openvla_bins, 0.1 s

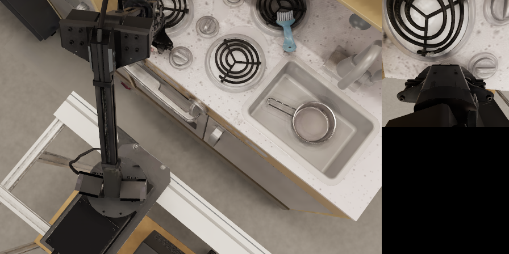R -83 -186 867, -1 16 99, 85 52 -8, 36. Camera 842, 0 -17 -99

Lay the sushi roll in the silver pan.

128 128 128 128 128 128 0
